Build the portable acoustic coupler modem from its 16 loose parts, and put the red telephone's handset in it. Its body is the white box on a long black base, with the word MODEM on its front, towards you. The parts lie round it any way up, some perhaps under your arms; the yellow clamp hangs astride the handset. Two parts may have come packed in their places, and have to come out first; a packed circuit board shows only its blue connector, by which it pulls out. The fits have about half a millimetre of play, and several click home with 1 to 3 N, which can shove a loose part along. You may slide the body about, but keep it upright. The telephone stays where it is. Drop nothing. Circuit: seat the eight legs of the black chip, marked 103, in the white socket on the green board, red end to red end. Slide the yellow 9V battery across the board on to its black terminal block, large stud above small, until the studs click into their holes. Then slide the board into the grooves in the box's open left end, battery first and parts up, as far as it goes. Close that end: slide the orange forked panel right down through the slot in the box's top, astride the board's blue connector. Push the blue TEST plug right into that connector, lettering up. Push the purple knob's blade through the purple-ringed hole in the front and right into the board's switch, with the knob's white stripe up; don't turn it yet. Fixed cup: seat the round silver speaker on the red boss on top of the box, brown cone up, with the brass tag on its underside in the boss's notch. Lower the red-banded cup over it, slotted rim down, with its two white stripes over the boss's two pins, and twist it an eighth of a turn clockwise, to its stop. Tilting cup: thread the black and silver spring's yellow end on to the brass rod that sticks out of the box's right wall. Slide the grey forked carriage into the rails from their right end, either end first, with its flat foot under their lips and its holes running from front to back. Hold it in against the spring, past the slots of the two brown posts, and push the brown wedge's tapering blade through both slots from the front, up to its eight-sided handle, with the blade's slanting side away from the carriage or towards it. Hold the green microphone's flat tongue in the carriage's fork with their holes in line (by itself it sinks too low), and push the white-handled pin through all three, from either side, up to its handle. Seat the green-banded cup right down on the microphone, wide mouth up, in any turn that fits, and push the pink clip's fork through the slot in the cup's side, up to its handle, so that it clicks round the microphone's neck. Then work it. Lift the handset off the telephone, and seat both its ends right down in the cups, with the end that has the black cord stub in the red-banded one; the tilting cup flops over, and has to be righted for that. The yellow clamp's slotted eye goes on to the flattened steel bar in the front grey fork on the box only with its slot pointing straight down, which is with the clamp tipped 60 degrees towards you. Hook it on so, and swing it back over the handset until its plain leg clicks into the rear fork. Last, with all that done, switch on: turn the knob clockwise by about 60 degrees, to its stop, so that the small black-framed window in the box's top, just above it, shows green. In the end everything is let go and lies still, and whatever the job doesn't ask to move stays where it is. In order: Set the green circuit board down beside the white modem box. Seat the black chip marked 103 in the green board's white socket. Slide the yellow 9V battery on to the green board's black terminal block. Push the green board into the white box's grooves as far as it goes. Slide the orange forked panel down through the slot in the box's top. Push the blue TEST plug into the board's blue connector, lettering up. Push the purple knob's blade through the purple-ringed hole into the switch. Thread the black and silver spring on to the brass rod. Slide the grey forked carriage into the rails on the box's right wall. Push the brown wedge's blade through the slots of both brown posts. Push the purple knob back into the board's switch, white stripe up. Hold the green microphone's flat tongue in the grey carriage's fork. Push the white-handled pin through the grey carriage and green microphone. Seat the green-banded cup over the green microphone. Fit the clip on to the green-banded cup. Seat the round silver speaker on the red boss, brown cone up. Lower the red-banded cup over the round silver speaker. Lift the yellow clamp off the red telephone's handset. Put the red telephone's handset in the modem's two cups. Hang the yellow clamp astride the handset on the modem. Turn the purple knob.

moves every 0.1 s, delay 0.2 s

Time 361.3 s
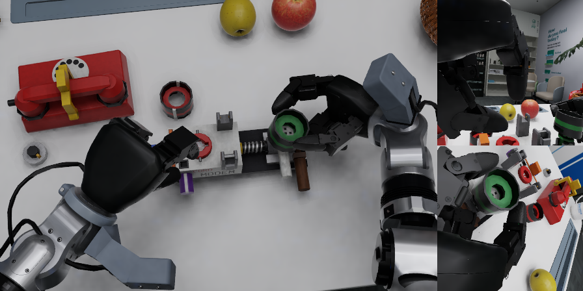C571 R517667320407500462463522590049e549646272 L488661304548578540438562452024e433637245

R499506499
R500506498
R500507498
R500506498498500499490
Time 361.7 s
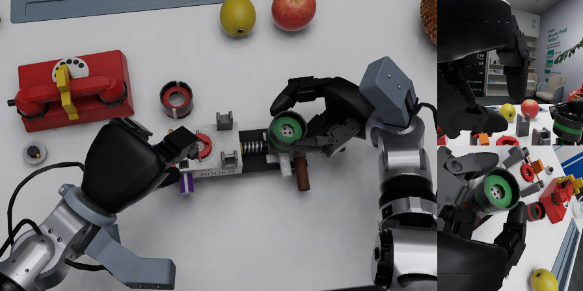C571 R517669320407501463464522591049e549646272 L488661304548578540438562452024e433637245

R500506498
R500505498
R500504498
R500504498
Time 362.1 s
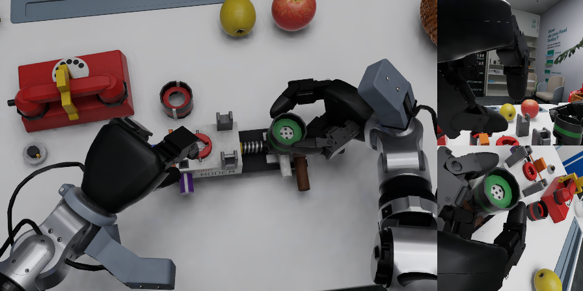C571 R517669320407501463464522591049e549646272 L488661304548578540438562452024e433637245

R500504498
R500504498
R500504498
R500504498
R500503498
R500503499
